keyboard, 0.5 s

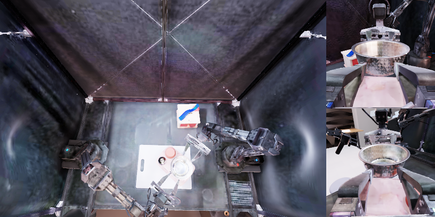R 146 895 122, -61 0 -79, -79 -2 61, 44. L 70 894 24, 62 1 78, 78 1 -62, 45. Camera 1142, 1 91 42, 100 -1 0

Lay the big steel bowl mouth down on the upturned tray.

R> d1 f2 w1 i14 j18 x1 L> d3 f2 w5 i14 j19 x1
